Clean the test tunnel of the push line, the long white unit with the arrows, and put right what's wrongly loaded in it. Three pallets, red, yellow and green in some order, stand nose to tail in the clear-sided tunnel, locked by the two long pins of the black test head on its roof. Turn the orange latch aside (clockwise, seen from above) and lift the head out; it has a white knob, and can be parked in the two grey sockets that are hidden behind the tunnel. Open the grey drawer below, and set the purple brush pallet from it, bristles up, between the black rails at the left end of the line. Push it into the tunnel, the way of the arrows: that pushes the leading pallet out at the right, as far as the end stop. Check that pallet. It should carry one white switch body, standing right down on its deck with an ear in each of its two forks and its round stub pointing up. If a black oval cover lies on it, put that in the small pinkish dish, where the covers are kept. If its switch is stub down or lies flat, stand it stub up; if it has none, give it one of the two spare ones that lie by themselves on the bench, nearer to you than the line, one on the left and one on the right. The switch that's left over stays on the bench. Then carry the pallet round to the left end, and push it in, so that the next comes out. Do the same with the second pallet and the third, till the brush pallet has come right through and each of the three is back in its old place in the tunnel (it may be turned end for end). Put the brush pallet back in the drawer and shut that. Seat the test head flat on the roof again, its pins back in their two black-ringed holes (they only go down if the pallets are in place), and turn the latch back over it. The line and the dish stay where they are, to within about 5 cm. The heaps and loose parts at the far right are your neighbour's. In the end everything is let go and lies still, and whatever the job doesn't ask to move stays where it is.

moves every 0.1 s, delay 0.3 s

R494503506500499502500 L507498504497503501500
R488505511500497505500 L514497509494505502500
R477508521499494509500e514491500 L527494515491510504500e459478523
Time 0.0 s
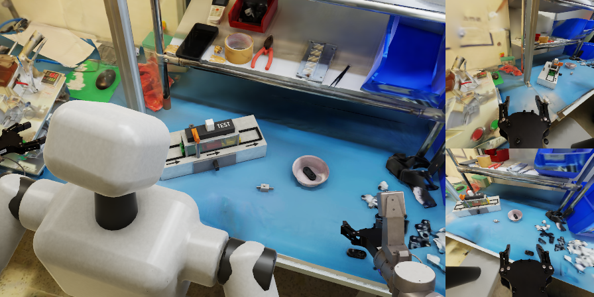C552 R582727373495558581600502505070e532718267 L375725442565526571574498433071e359726321

R471511527499493511500e520490502 L537492519488513505500e449471537
R463518532498491514500 L549496520486515507500
R457519537498490516500 L556496520486516506500
R456518540499489517500 L561498515489515505500
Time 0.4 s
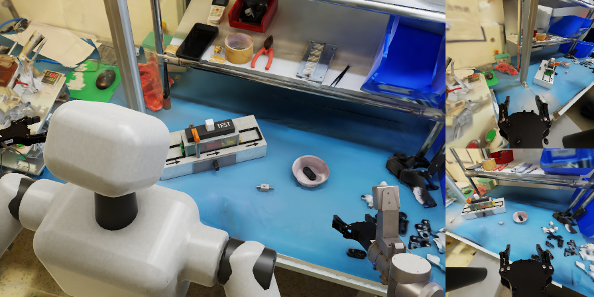C552 R572731382481557580598516513070e538718270 L387723448572539557565491424071e347720333

R456517541499489517500 L561502511492513505500
R457517541499489517500 L562507503496511504500
R456517541499489517500e533504532 L562509499498509503500
R457517540498489517500e532503535 L563511495499507502500
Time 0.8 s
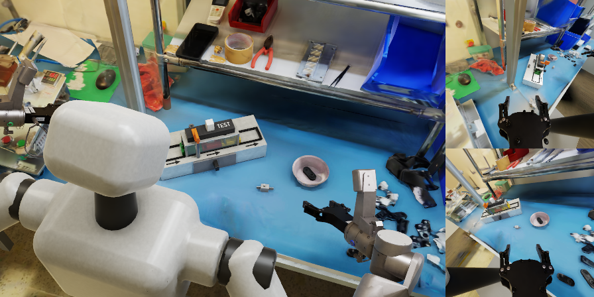C552 R556738396459552575590536524070e547719277 L408723454578550538552482416071e336712352

R458518539498489516500 L562512494500507502500
R458518541498490515500 L563513492500507501500e494459547
R458518541497490515500 L561514493501507502500e497417560
R458518540493491513493 L558517491500508506500
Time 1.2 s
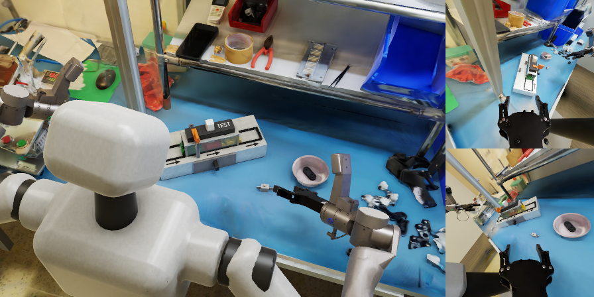C552 R536746414434539564571560537070e559724294 L436727454580552529543482412071e333697374

R458519539490492511493 L553520491500507509500
R457519538487493508485 L549521491500507515493e558421565
R458521536483494506489 L544520485499508518493
R464517530484494503484e492509554 L535508487500507519486
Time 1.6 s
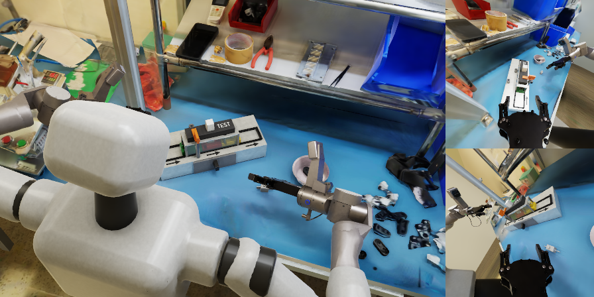C552 R518756428421534551554577534062e561731315 L460731452579556523537485408070e341669397

R470514525485495502490e494502548 L528504487501507523490e527532539
R481511517489497500490 L523499489500506520487e518585541
R486506512493498500495 L515498489500505511492e511587529
R494502506496499500500e509490511 L507497493500503505495e506563516
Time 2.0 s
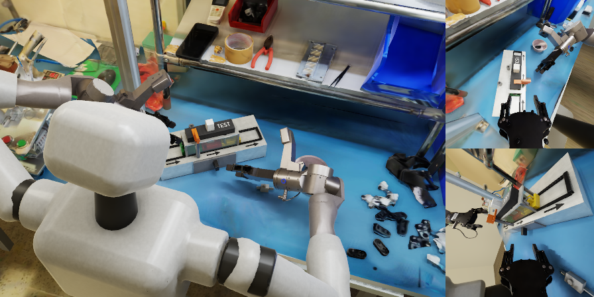C552 R506764438416540537549585519046e558736332 L470736448563576517533494406056e355660413

Re509492503 L503497498e502536506
R503501500 L502499500
hold
hold
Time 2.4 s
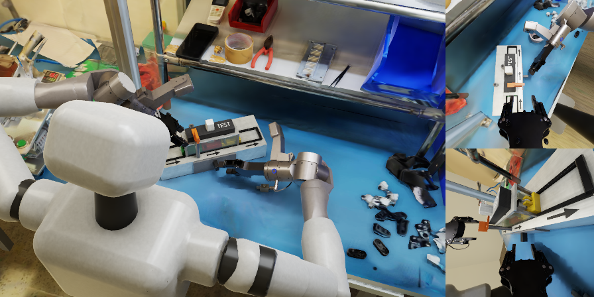C552 R502766441415542533549586515041e558735340 L474735445556582515529498404049e359678421

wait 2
L498500501e500499500
L494499504501500501500e497495498
L487498506502499503500e494490495
L480496510503498504500e490486491
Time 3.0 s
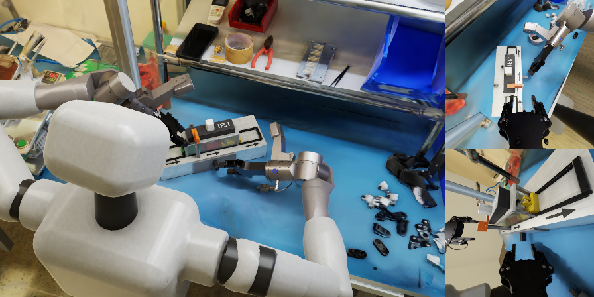C552 R502766441416543533549586515041e559734340 L474735446556582515529498404049e358679420

L474494512504498504500e486483487
L469493513504497504500e482481482
L465491513504496503500e480482479
L463489513504496503500e478484475
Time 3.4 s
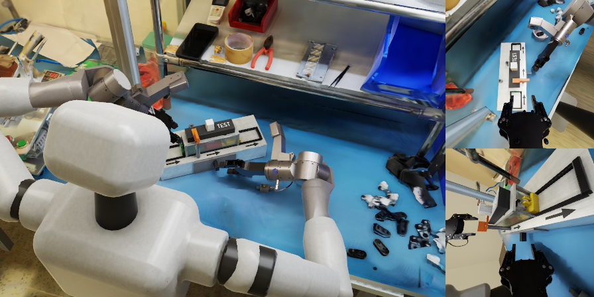C552 R502766441416543533549586515041e559734340 L465734450551584520532503405049e353674416

L462487511503495502500e478487472
L463487508502495500500e477491470
L466487504501495498500e477497468
L471487499500495496500e479503469
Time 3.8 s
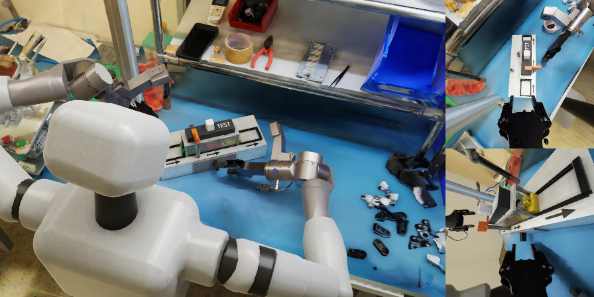C552 R502766441416543533549586515041e559734340 L449730455546585527537509408049e345669406

L477487495499496495500e481509471
L484488491498498494500e483514474
L492489489498500492500e486518477
L499490486498501491500e489521480
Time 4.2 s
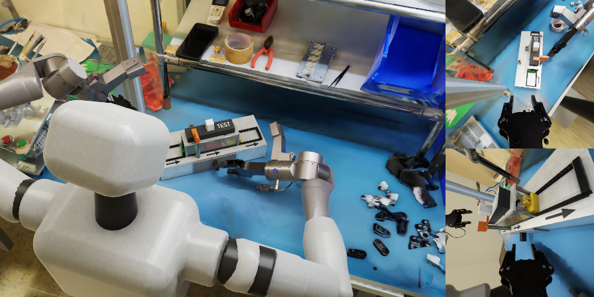C552 R502766441416543533549586515041e559734340 L439726454548583529543506410049e338670396

L505490483497503490500e491524485
L510490481497504490500e494524489
L513490482498505491500e497522493
L515492481498506492500e499519497
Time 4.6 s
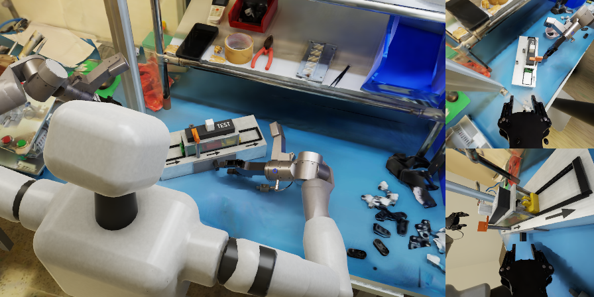C552 R502766441416543533549586515041e559734340 L438722449558577525541498409049e333677388

L515492483499506493500e501520500
L515491486500505494500e502518502
L512492489500504495500e502512502
L507495492500503497500e501506501
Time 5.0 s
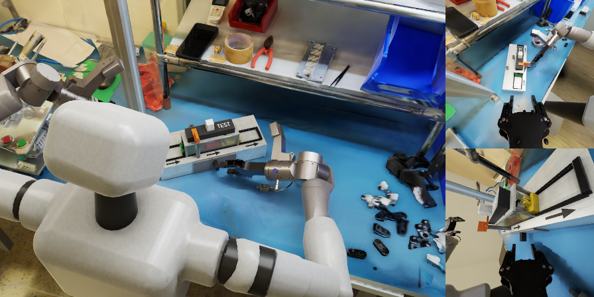C552 R502766441416543533549586515041e559734340 L443719442568571518534490407049e332685385

L503498496e501502501
L501499498
hold
hold
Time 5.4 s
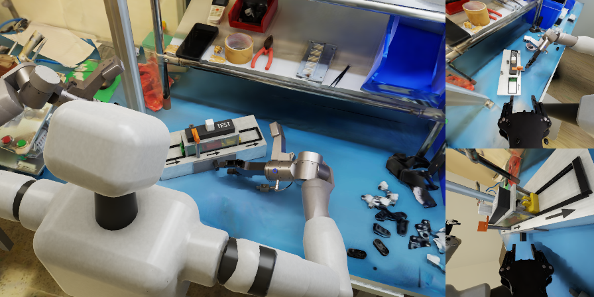C552 R502766441416543533549586515041e559734340 L446717439572568515530489405049e332689386

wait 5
L501500500e500494501
L502500501499499499500e500496501
L502499503e501501502
L503498505499498497500e502506503
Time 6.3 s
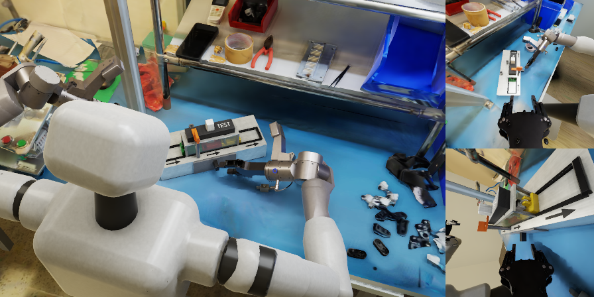C552 R502766441416543533549586515041e559734340 L446716439572567515530489405049e332690386

L505496506498498495500e502509503
L507498506497498495500e503510505
L509497507497498495500e504511507
L512496506497498494500e506513509
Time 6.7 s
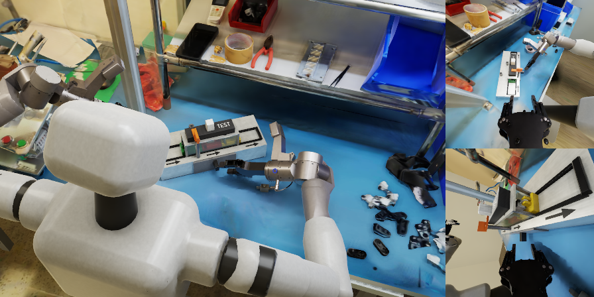C552 R502766441416543533549586515041e559734340 L447716439575565515531485406049e333691387

L515495505497499494500e507513511
L518496503496500494500e509513514
L521496503496500494500e510512516
L524497501496501495500e512510519
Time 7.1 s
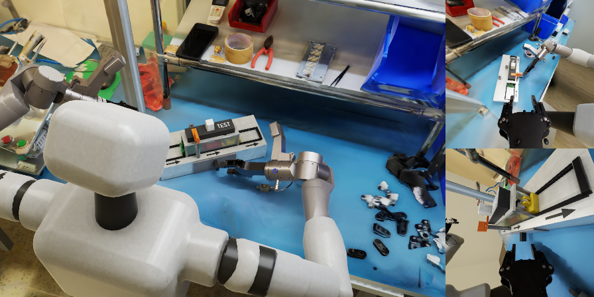C552 R502766441416543533549586515041e559734340 L452715441579560513532478408049e335696390

L526497498496502497500e514507522
L528498496497503498500e516504524
L528499494498505499500e517501525
L529501492498505500500e518497526
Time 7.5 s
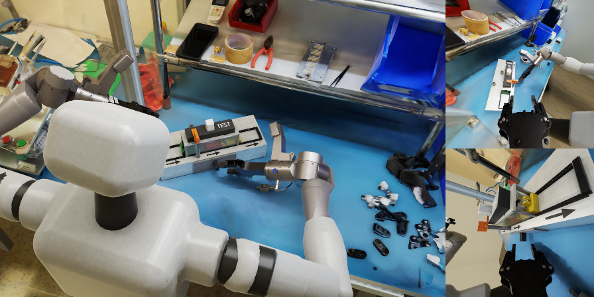C552 R502766441416543533549586515041e559734340 L462715441583555508529470409049e340700397

L528503492499505502500e519492527
L527506491500505505500e520488527
L524508492501505507500e521483527
L521511492502505508500e521479525
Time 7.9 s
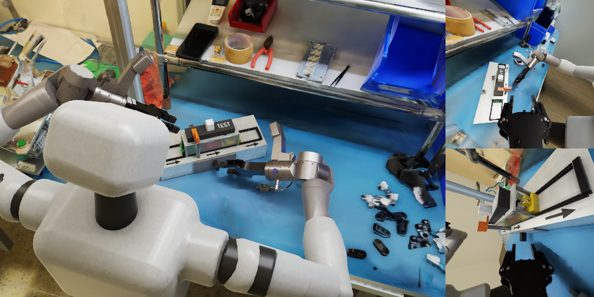C552 R502766441416543533549586515041e559734340 L473716437583556500522467408049e347699407

L516514495503504509500e520476522
L512515498504503511500e519473519
L507516502505502512500e518470517
L502516505506501512500e517469513
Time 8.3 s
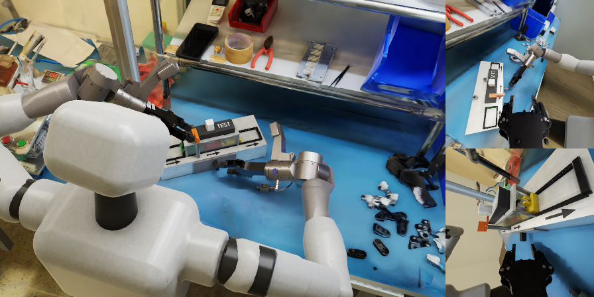C552 R502766441416543533549586515041e559734340 L482721433575566495519472406049e356690418

L498516509506499512500e515469509
L494514513507499512500e514469507
L491512516507498511500e512470504
L489511517507497510500e510472502
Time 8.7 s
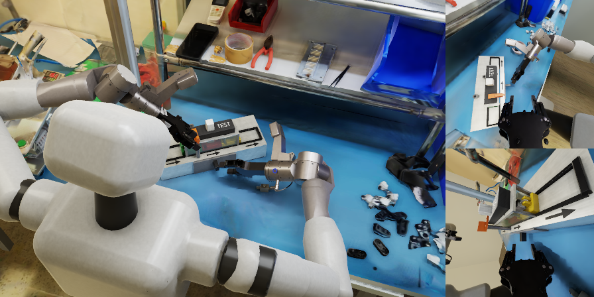C552 R502766441416543533549586515041e559734340 L483728435562578500522482404049e362679423

L489509518507497509500e509475500
L489506517506498508500e508479500
L490503515505498507500e506483499
L492502512503497505500e504487499
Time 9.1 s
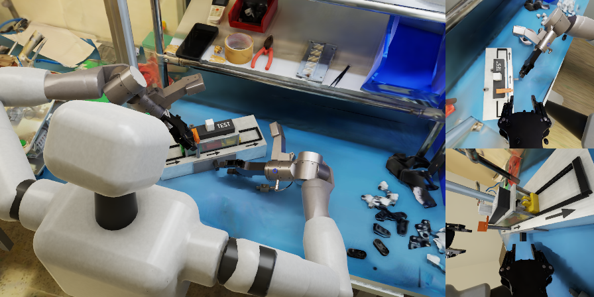C552 R502766441416543533549586515041e559734340 L479733441550586509526494404049e366669424

L495501508502498502500e502492499
L498500505e500497499
hold
hold
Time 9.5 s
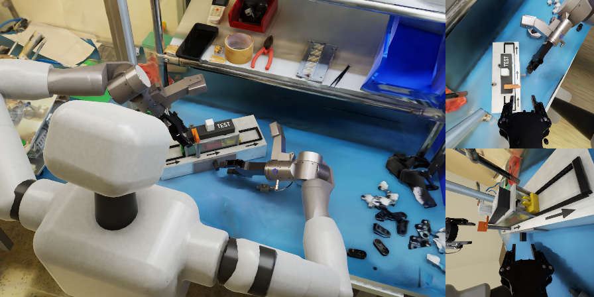C552 R502766441416543533549586515041e559734340 L476734444545588513529500404049e368664424

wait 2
L503508502
L506517503
L507520503
L508517503e513497505
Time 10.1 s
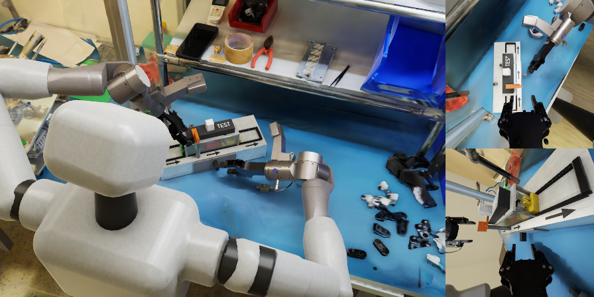C552 R502766441416543533549586515041e559734340 L477734445546588514529500404049e369664424

L509509504e514493504
L509502505
L510499504
L511500501
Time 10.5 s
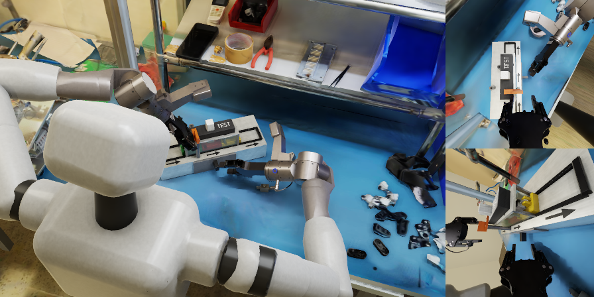C552 R502766441416543533549586515041e559734340 L480741446545588514529500404049e373664426

L511500497
L510500494
L507499495e508494501
L503500497e505494500
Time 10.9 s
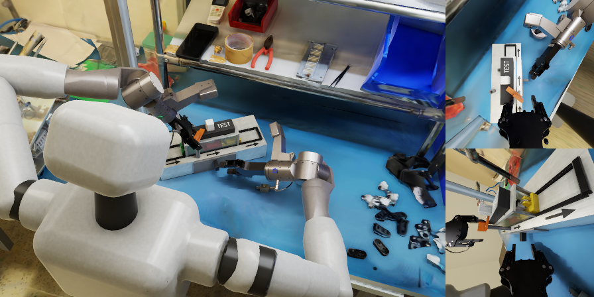C552 R502766441416543533549586515041e559734340 L484741447545588514529500404049e376663427

hold
hold
hold
hold
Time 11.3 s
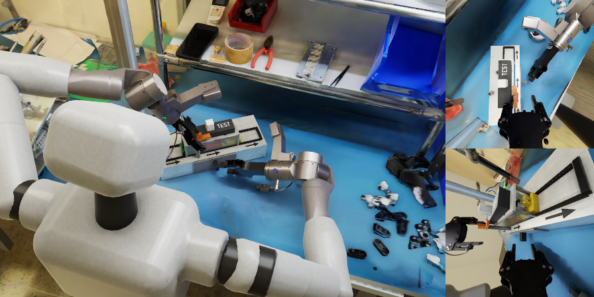C552 R502766441416543533549586515041e559734340 L485741446545588514529500404049e378662428

L499491502
L498483505
L502482515500499503500
L506486524499499506500
L514491531498500509500
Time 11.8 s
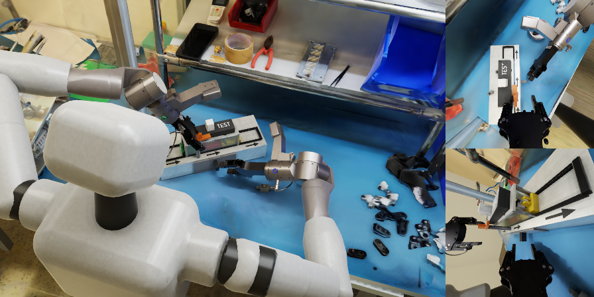C552 R502766441416543533549586515041e559734340 L485738446545588513528500404049e380660428

L518495538498499511500e551481502
L515506530498499508495e545484499
L508514524500499505495
L503519512500499503492
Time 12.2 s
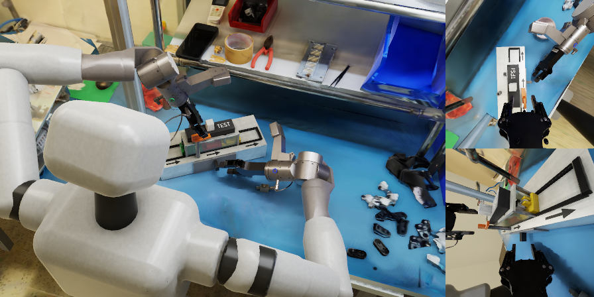C552 R502766441416543533549586515041e559734340 L489735456534594508528498404049e389657428

L501519505500499501494e511497499
L500511502e506494497
L497503503
hold
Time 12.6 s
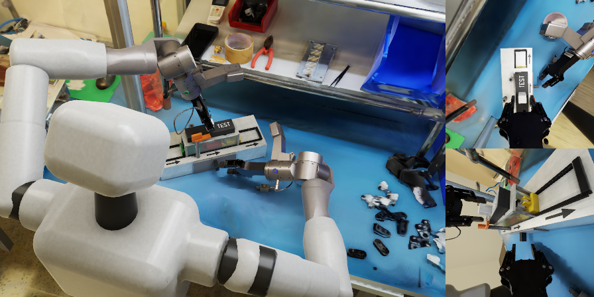C552 R502766441416543533549586515041e559734340 L492741461530595508529499404040e400655429

hold
L499500501500500500471
L499500501500500500471
L500500501500500500482
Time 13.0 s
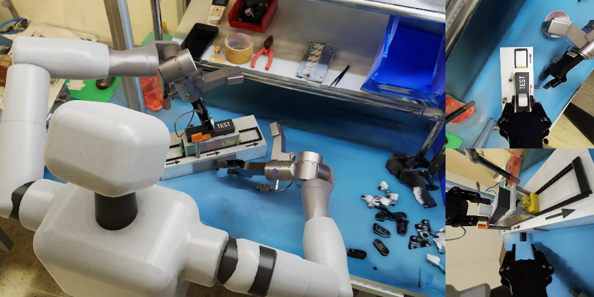C552 R502766441416543533549586515041e559734340 L492742462529595509529500404040e401653428

L500500501500500500489
L500500501500500500489
L500500501501500500489
L500490501
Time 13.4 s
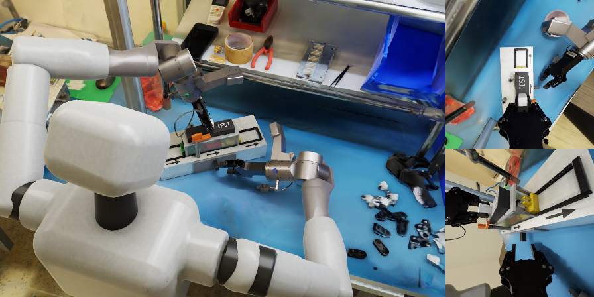C552 R502766441416543533549586515041e559734340 L491742462530595509529500404022e401653428

L500481501
L500468501
L500462501e503471485
L500468505e506471484
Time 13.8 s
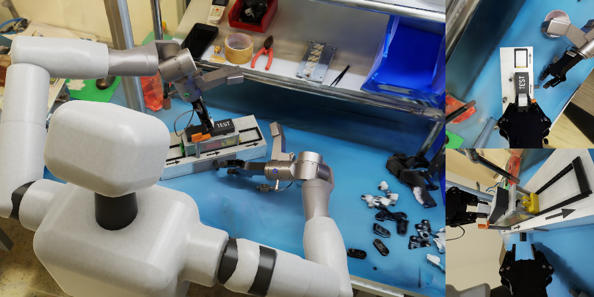C552 R502766441416543533549586515041e559734340 L491739462529595509529500404022e401651427

L499477509
L494489523
L491495531
L491501531e508499499
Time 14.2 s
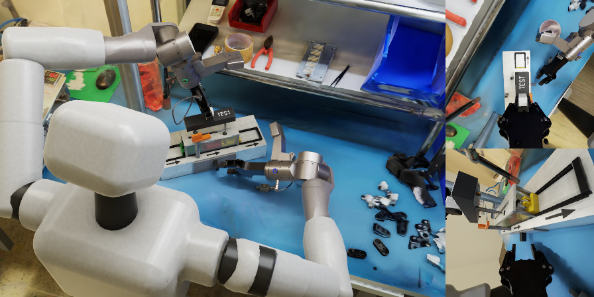C552 R502766441416543533549586515041e559734340 L491727462529595509528500404022e402644423

L493502526e510498498
L494511518
L498521509
L499525501
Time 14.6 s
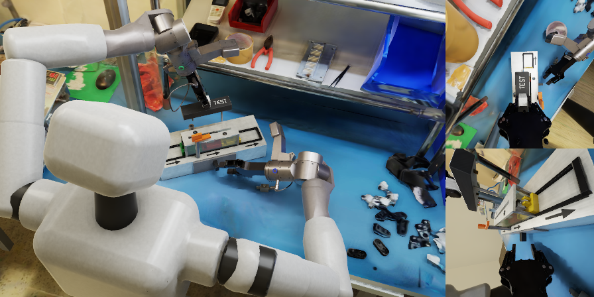C552 R502766441416543533549586515041e559734340 L488727473529595509528500404022e403644424

L499520500
L499511500
L499505501
L500503501
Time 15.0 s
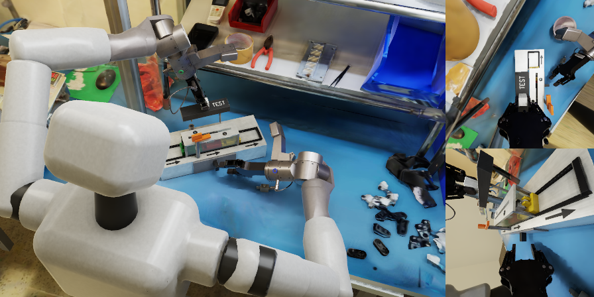C552 R502766441416543533549586515041e559734340 L487735475529595509529501404022e405647425

L500504501
L500506501
L500506501
L500508501
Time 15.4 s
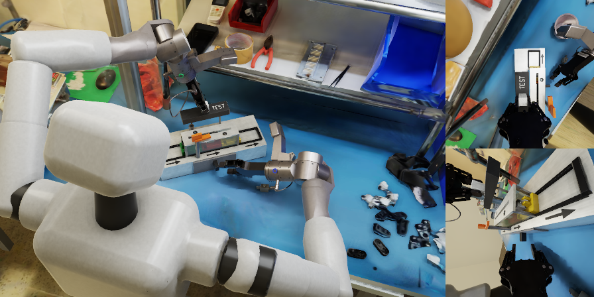C552 R502766441416543533549586515041e559734340 L487737475529595509529501404022e405648425

L500509501
L500510501
L500509501
L500507502e497509504
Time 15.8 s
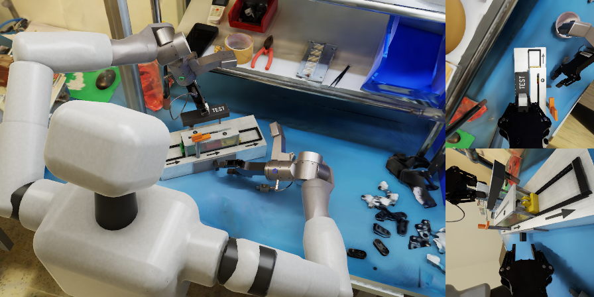C552 R502766441416543533549586515041e559734340 L487740475529595509529500404022e405649426

L500505502e497508504
L501502501
hold
hold
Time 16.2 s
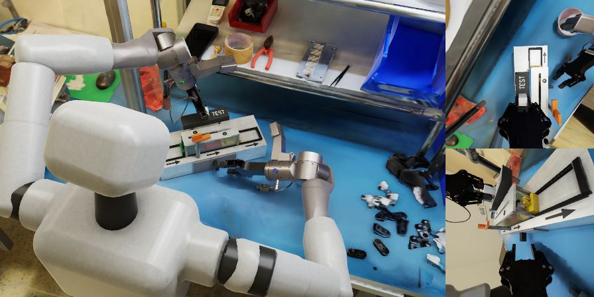C552 R502766441416543533549586515041e559734340 L487743475529595509529500404022e405651427

hold
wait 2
L500499501500500500519
L500500501500500500519
L500500500500500500515
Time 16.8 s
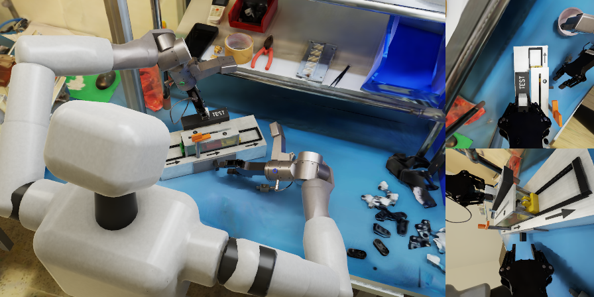C552 R502766441416543533549586515041e559734340 L487743475529595509529500404024e404652428

hold
hold
hold
hold
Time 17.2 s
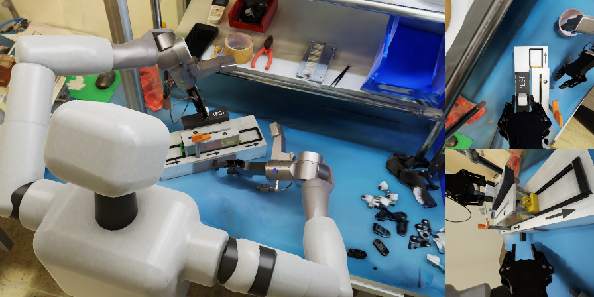C552 R502766441416543533549586515041e559734340 L487743475529595510529501404040e404652427

L499491499
L500481500
L501474497500501500500
Re512488500 L501473495500502501500
R495503503e512488503 L501482480500507503505
R492508505 L501491468500512504505
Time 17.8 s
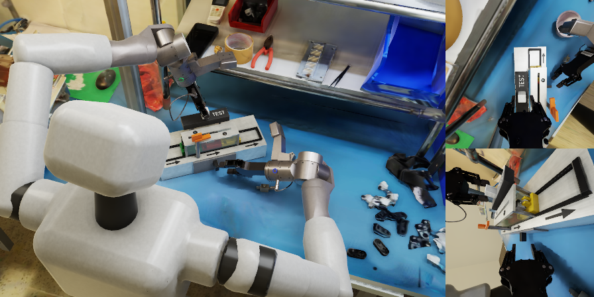C552 R502766441415542533548586515041e560733340 L487736474529595508528500404040e404649426

R485508509500500499500 L500497449499517507509
R481508511 L500496441500521508507
R484506509e501495510 L501496442500520508508
R489505506e506491508 L501497450499517507505e511479483
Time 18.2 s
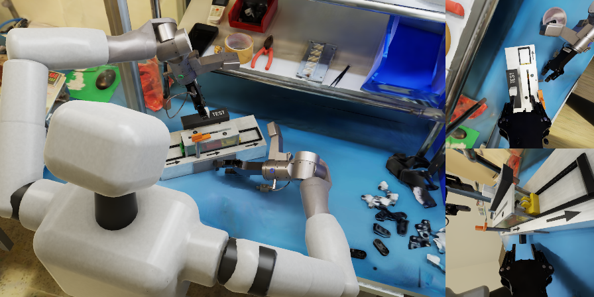C552 R499768443416543533550586515041e561731342 L487733463524597504514501401047e404643423

R497504503 L500498465500512505505e510484486
L498499479501508504500
L499500490500504502500
Re504495500 L501500496
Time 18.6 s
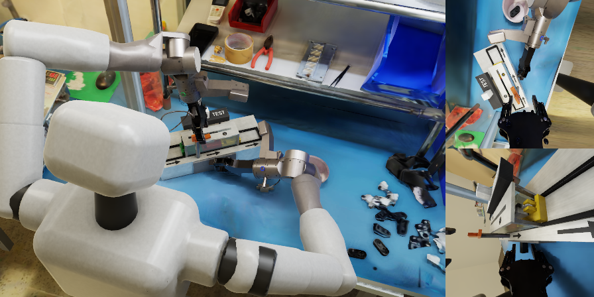C552 R494770446416543533550586515041e561731345 L488731442515599498489500401055e406637418

Re504496500
hold
hold
hold
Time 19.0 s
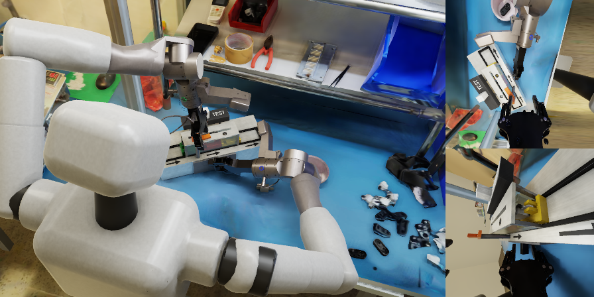C552 R494770446416543533549586515041e561730346 L487731440514599498486500401056e407635416

R501501500500501500472
R501501500500501500472
R499500499501500500482
R499500499501499500491
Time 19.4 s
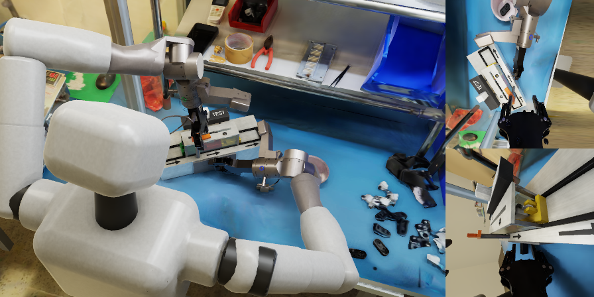C552 R494770446416543534550586514026e562730346 L488731440514599498486500401056e408635416

R499500499500500500491
R499500499500500500491
R501500491
R504500483
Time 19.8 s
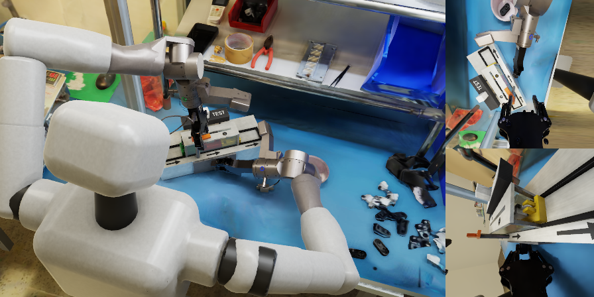C552 R494770446416543534550585515022e562729344 L488731440514599498486500401056e408635416

R506500474
R508500468
R508500466e518484471
R508500466e518481471
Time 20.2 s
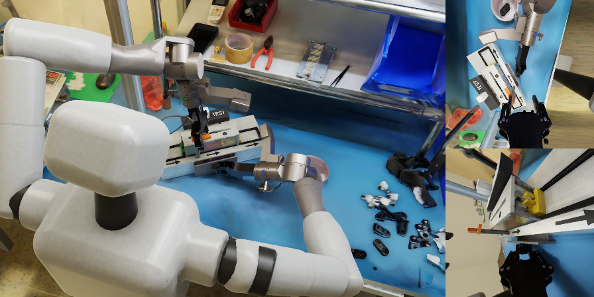C552 R496770440416543534550585515022e565728340 L488731440514599498486500401056e408635416

R509500465
R508500466
R506500474
R504500481
